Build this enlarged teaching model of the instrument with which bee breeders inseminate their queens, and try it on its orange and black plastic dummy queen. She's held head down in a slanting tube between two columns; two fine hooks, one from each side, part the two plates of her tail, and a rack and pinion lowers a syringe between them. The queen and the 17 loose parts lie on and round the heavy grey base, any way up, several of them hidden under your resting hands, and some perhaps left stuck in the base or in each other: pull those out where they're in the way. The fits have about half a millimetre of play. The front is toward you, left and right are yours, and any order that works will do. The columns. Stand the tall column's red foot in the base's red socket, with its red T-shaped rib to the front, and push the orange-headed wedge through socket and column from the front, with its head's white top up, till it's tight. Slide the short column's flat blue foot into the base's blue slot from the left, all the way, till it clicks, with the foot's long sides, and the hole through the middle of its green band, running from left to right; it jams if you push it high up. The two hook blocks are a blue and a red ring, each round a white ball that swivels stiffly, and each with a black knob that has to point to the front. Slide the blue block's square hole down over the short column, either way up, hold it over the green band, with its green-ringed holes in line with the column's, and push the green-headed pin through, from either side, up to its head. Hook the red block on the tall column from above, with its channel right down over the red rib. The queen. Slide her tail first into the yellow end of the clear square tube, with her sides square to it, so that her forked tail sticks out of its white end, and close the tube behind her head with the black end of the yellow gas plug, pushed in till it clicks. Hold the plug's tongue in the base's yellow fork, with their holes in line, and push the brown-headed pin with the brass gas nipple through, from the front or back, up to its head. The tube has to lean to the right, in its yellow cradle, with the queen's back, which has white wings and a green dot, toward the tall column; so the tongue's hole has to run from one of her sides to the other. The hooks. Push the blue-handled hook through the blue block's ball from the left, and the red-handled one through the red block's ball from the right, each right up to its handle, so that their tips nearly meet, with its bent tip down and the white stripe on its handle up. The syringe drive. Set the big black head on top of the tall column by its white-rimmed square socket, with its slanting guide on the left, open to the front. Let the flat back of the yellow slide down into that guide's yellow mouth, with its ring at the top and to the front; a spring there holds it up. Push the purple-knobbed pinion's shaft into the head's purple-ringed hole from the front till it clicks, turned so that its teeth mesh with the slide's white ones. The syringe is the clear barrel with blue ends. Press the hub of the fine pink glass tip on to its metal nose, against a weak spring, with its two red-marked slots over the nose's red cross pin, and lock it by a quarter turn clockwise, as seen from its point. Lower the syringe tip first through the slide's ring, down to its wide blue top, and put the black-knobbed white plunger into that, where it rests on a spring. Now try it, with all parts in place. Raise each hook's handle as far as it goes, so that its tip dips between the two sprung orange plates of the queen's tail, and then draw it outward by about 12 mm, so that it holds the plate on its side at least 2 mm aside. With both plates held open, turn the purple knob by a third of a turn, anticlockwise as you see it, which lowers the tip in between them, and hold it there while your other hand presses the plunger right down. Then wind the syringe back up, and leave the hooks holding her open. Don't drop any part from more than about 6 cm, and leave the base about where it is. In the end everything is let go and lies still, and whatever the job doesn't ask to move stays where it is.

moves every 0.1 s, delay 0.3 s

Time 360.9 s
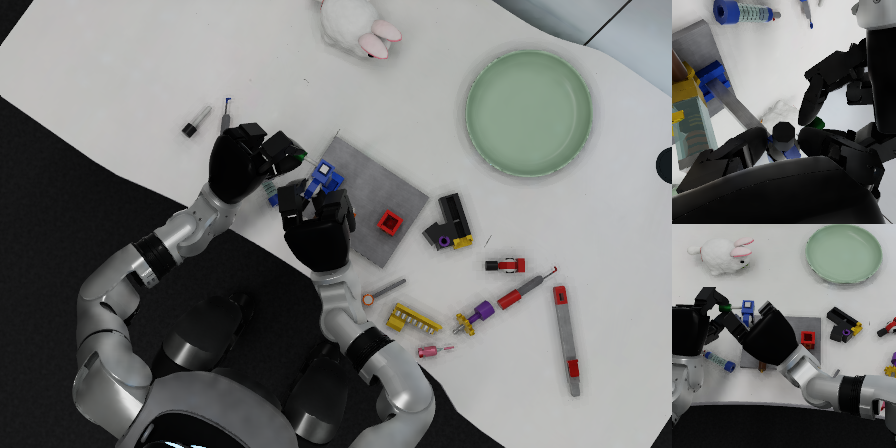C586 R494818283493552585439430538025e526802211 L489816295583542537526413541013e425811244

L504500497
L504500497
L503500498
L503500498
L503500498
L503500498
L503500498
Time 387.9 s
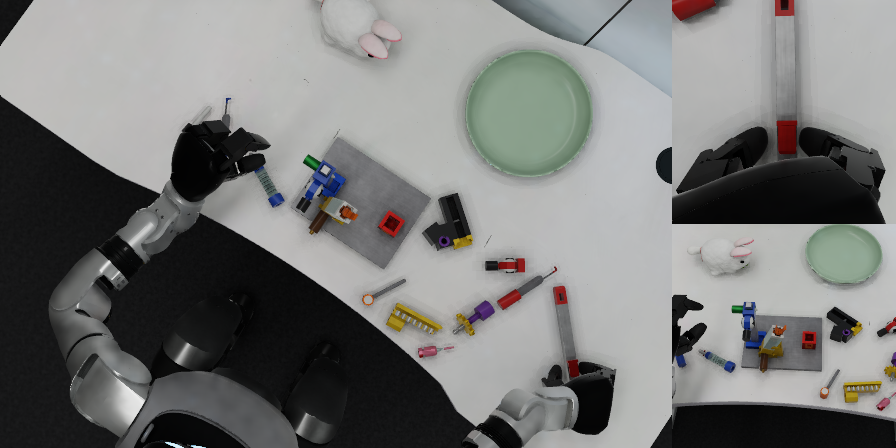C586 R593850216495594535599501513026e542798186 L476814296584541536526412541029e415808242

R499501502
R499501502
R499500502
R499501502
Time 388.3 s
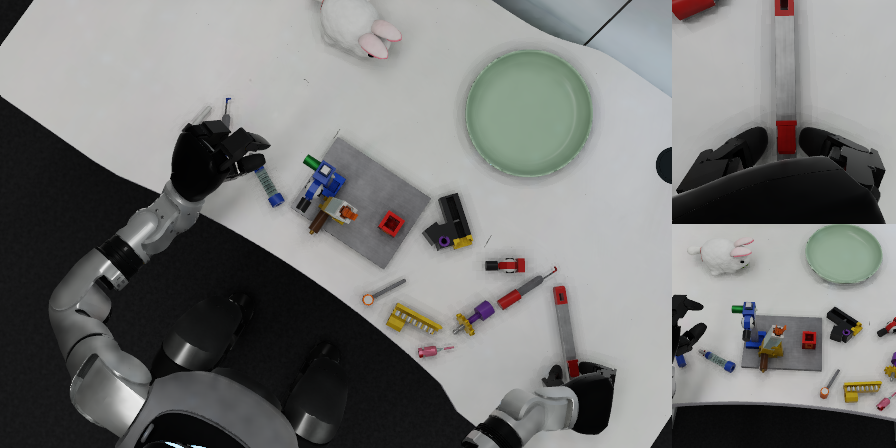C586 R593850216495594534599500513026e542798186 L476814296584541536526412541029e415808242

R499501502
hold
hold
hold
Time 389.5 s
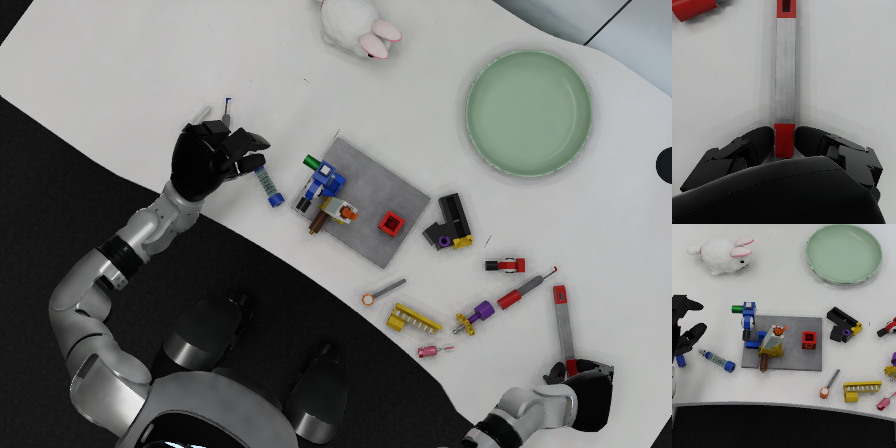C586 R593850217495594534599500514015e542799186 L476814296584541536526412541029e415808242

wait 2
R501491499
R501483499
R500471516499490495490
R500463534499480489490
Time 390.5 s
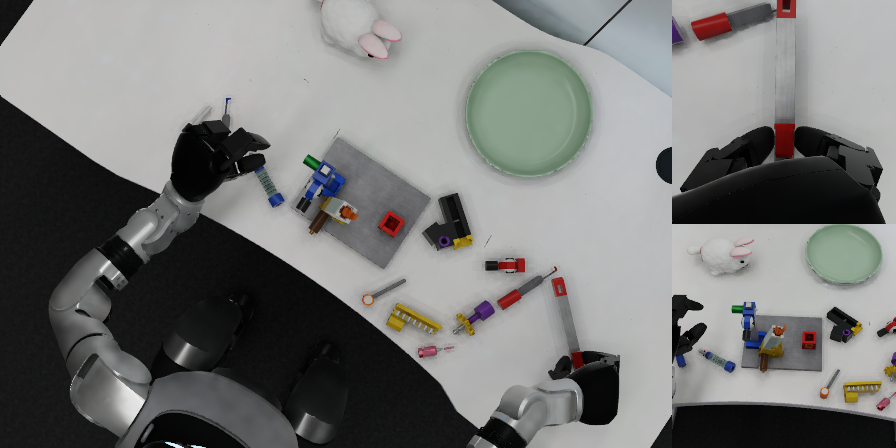C586 R593839224498595532595492531015e544794184 L476814296584541536526412541029e415808242

R482452545493468474490
R478452543492469473490
R474452538492471472490
R472452536492471471490
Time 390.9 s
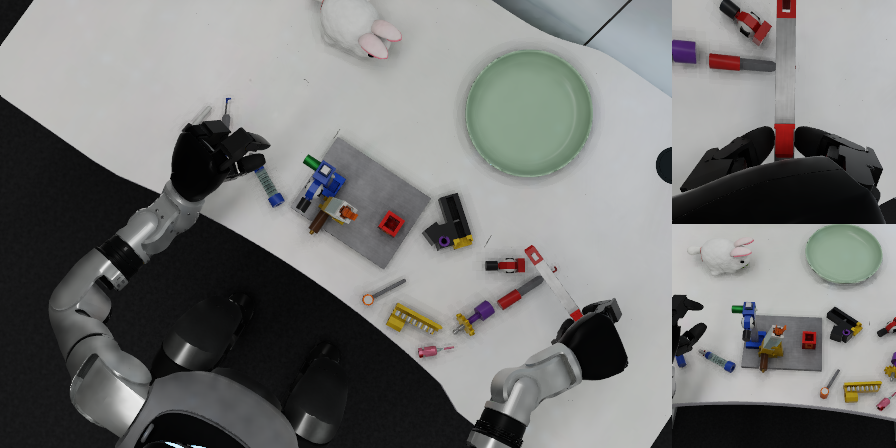C586 R590823240513596526570473566015e546788185 L476814296584541536526412541029e415808242

R469458532492473470490
R467463530493474469490
R464475530494474468490
R462484530495474467490
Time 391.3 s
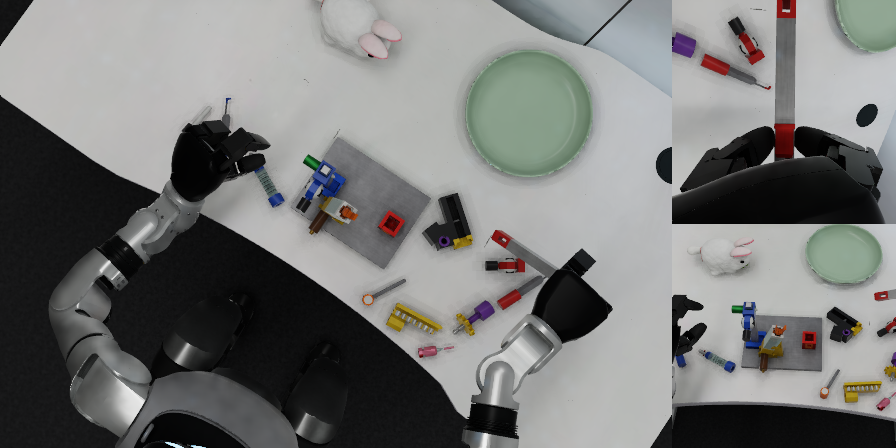C586 R580808252535591524532465588015e547783187 L476814296584541536526412541029e415808242

R457492530497473468490
R453494530499471469490
R447495528501470470490
R443495526503469471490
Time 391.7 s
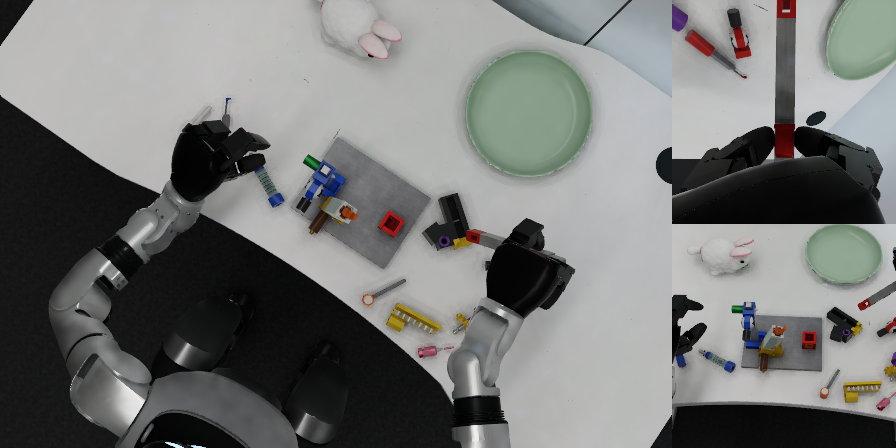C586 R568805260557577529491471595015e546781190 L476814296584541536526412541029e415808242

R438496522504469472490
R437496518505469473490
R441496513506471477490
R446496509506474480490
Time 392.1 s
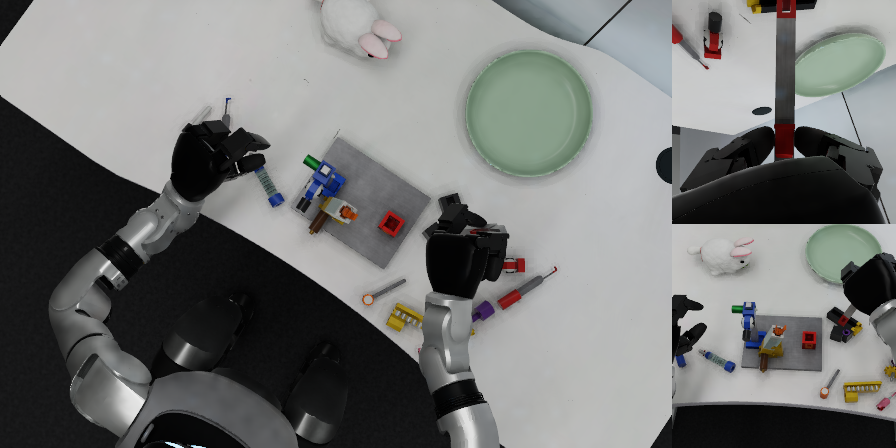C586 R550808268564558550449484585015e545783194 L476814296584541536526412541029e415808242

R453495506506478484490
R457494504506480487490
R473493503505488493490
R482494503504492497490
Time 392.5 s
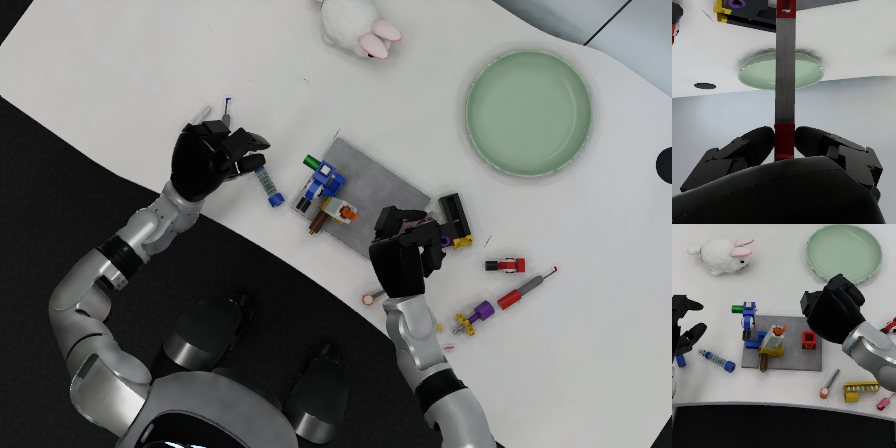C586 R532810271558542570423498564015e544784197 L476814296584541536526412541029e415808242

R490494503503496500490
R493494503502497500490
R493494503
R493494503
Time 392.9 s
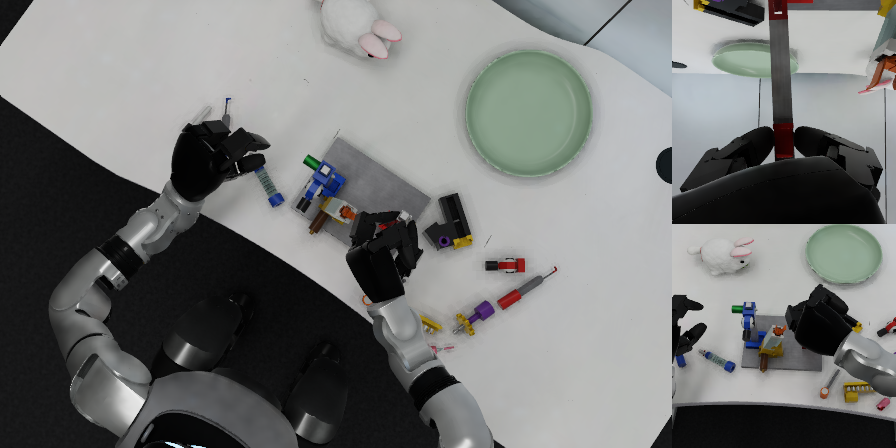C586 R527810271553536577418502557015e543785198 L476814296584541536526412541029e415808242

R496495502
R498494502
R499495502
R499496502
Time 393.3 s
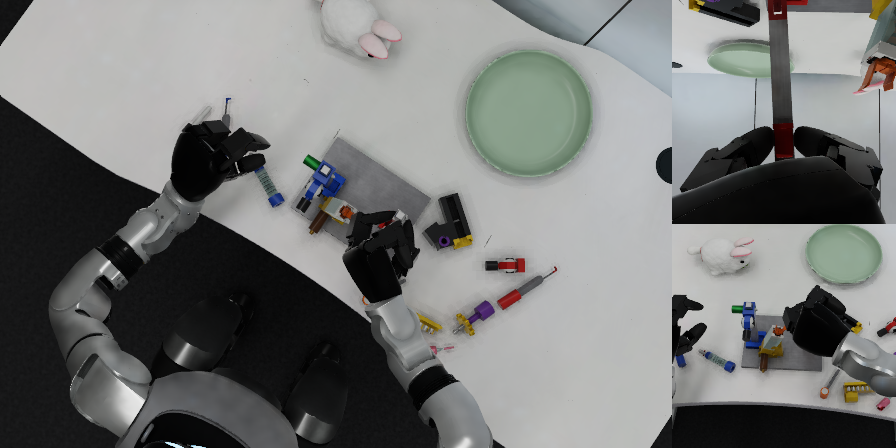C586 R525810271552536577417502555015e543785199 L476814296584541536526412541029e415808242

R500497501
R501498501
hold
hold
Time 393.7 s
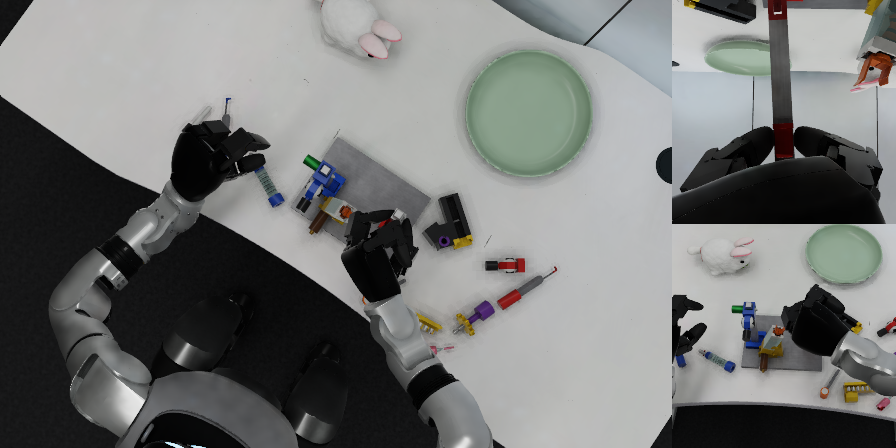C586 R525809272551535578416501555015e543785199 L476814296584541536526412541029e415808242

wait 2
R501502500501501500490
R502504499501501499490
R502505499
R500507499
R500509499
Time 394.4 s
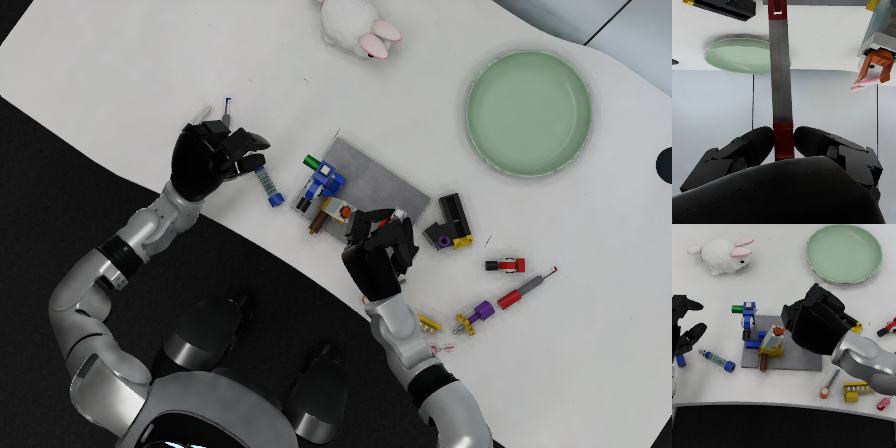C586 R525809272552534578417500555015e543785199 L476814296584541536526412541029e415808242

R499509499
R500509499
R499509498
R499509498
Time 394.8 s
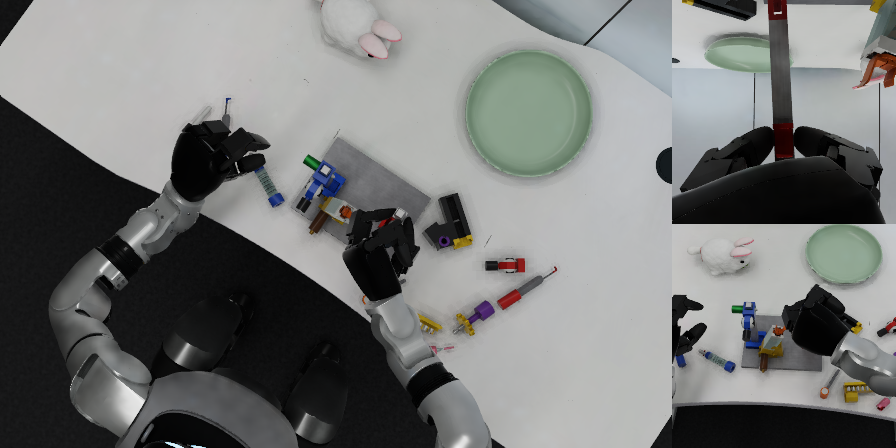C586 R526810272553533578417501556015e543786199 L476814296584541536526412541029e415808242

R499509498
R499509498
R499509497
R499509497
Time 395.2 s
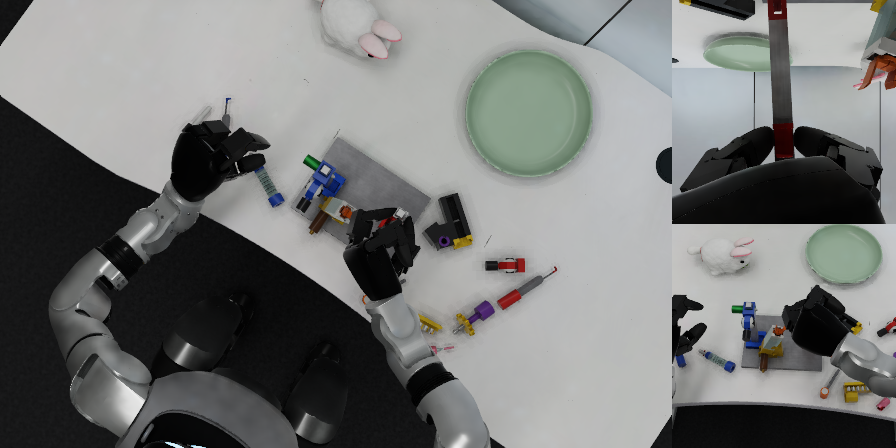C586 R526810272553532579417500556015e543786199 L476814296584541536526412541029e415808242

R499509497
R499508497
R498508498
R498508498
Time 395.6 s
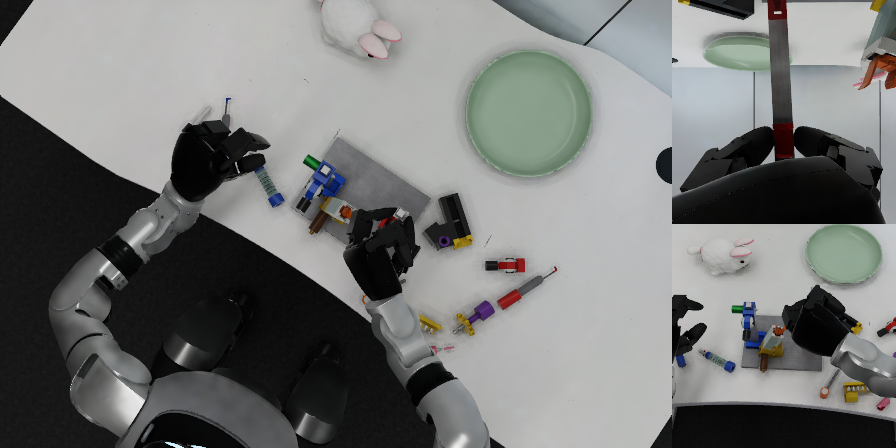C586 R526810272553531579417499556015e543787199 L476814296584541536526412541029e415808242

R499507498
R499506498
R499506498
R499506498
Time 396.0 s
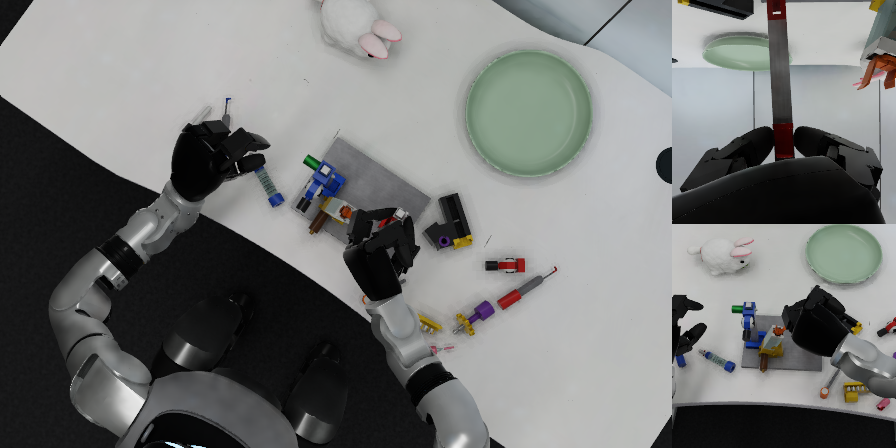C586 R526810272553531579417499556015e543787199 L476814296584541536526412541029e415808242

R499506498
R500506498
R500506499
R500506499
R500506498
R500506498
R500506498
R500502498
R500498499499501500490
R500495499
R501491499
R501491500506501496490
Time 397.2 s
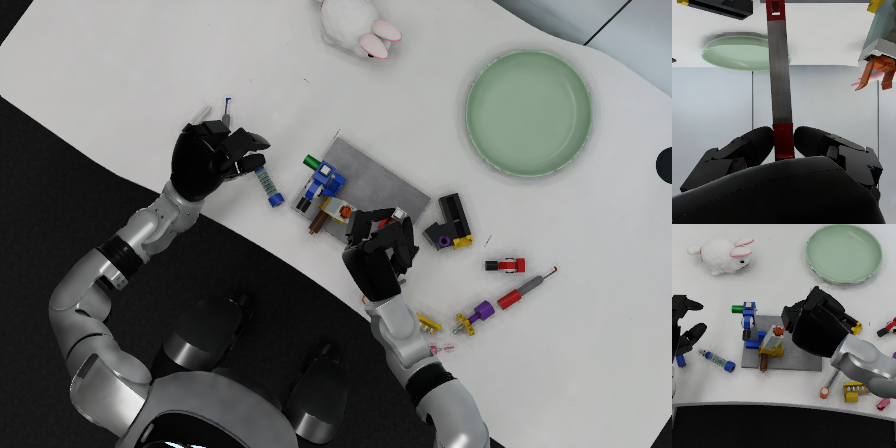C586 R525810272552532579416500555015e543787199 L476814296584541536526412541029e415808242

R502491501513501493490
R503490502518501489490
R504488501520501488490
R504488501515501492490
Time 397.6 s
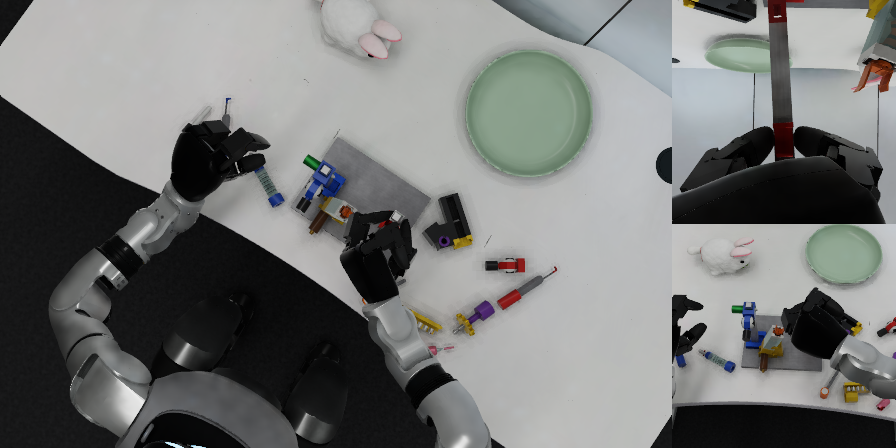C586 R524810271553528580417501555015e542787199 L476814296584541536526412541029e415808242

R504489501509501496490
R503488502506500499490e500494504
R501486502506500500490
R502487503505500501490
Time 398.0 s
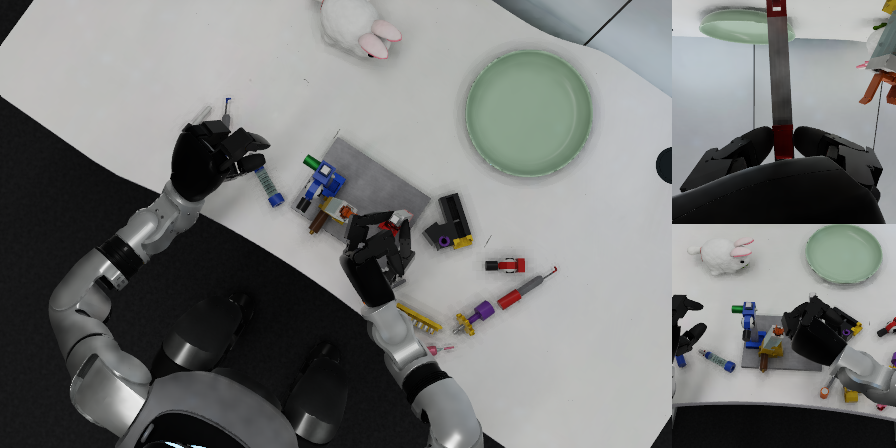C586 R525811271556513582417504556015e541791200 L476814296584541536526412541029e415808242

R502487503505501502490
R502488503504500501490
R501491502503500500490
R501495501
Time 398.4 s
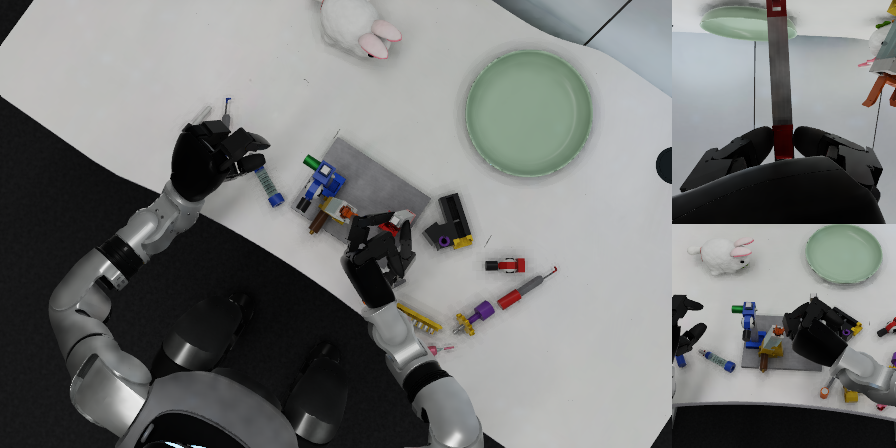C586 R525810271556511582417503556015e541790200 L476814296584541536526412541029e415808242

hold
hold
hold
hold
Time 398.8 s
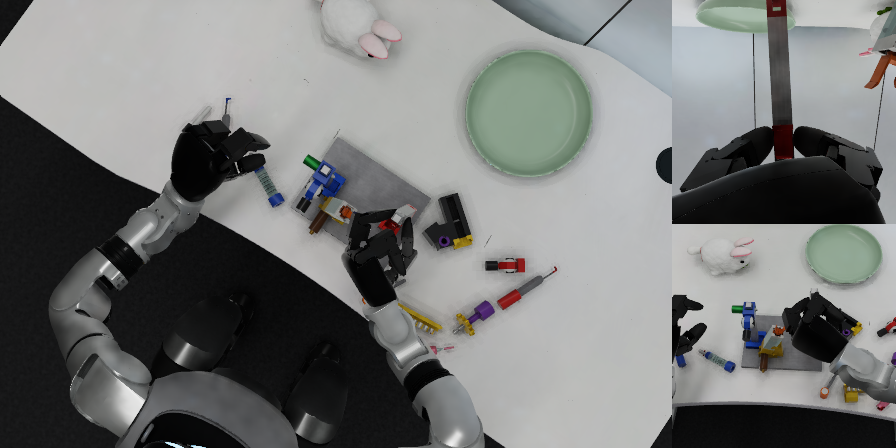C586 R525808272556508583417501556015e541789201 L476814296584541536526412541029e415808242

hold
R499501500496498505490
R499502500492497510490
R497503500488496514490
R496503501487495515490
R497504501491496510490
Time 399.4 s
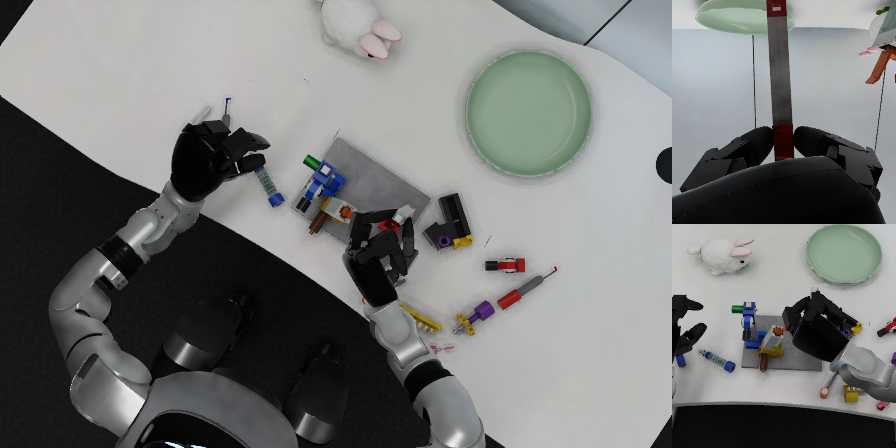C586 R526808272554514583417499555015e542788200 L476814296584541536526412541029e415808242

R498507500496498505490
R498507500
R499507501
R500506501
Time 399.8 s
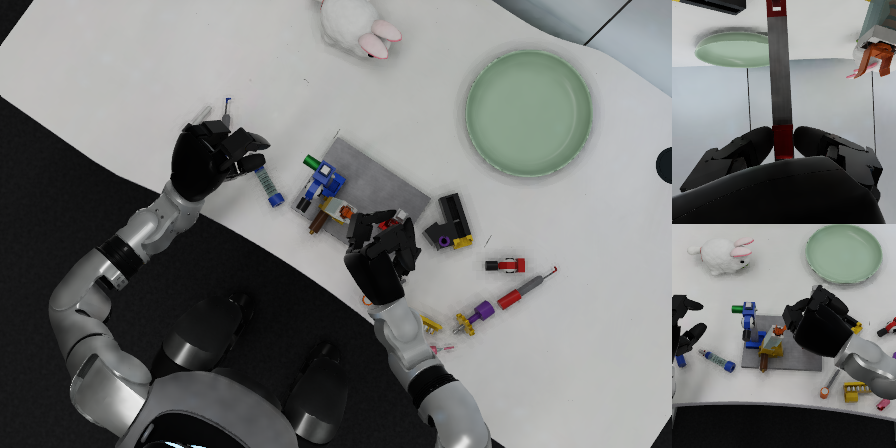C586 R525809272549530582415494552015e543786199 L476814296584541536526412541029e415808242

R499507500
R499505500
R499503500
R499502499
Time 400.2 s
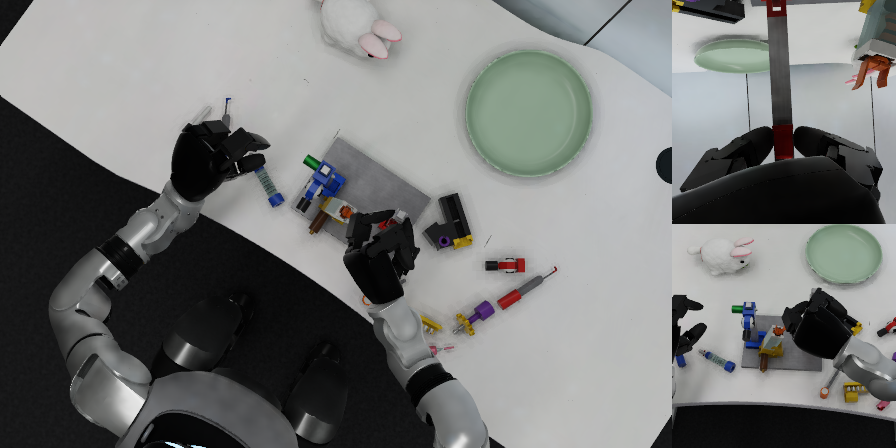C586 R525811272549531582415493553015e542787200 L476814296584541536526412541029e415808242

R499502499
R499502499
R500502499
hold
hold
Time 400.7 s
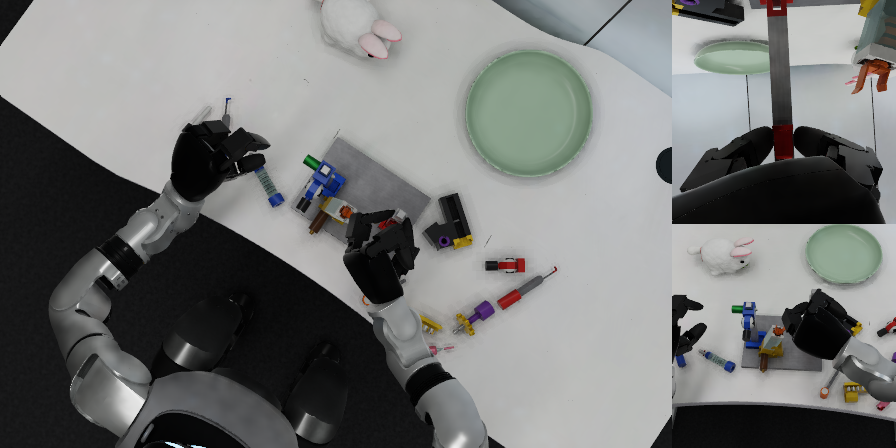C586 R525812272549531582415493553015e542788200 L476814296584541536526412541029e415808242

R500504500
R500507500
R500507500
R499508500
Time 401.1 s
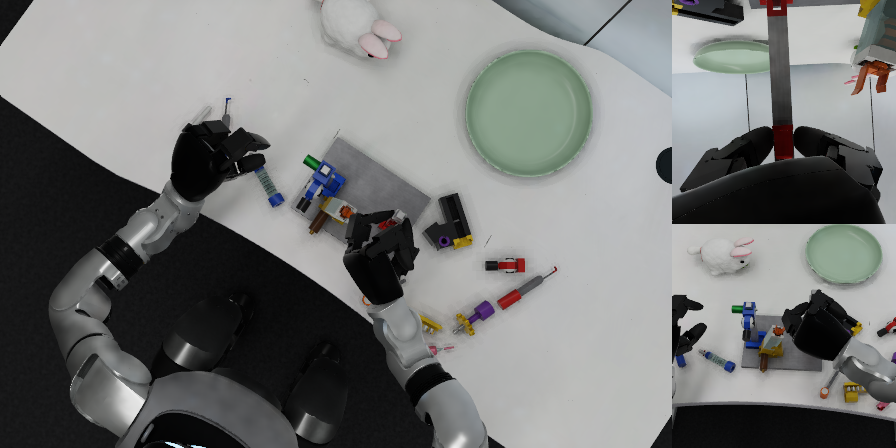C586 R525812272548530582415493552015e542788200 L476814296584541536526412541029e415808242

R499508500
R499507500
R499504500
R499503499
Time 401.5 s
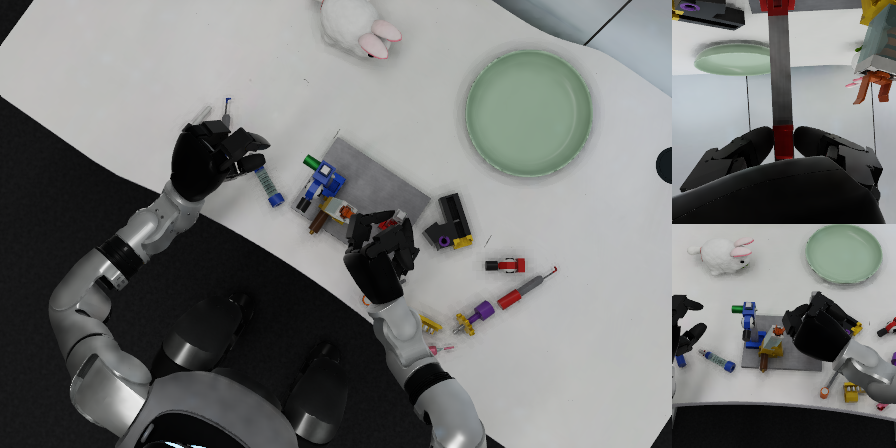C586 R525814272549530582415493553015e542789200 L476814296584541536526412541029e415808242

R499502499
R499502499
R499502499
R499502499
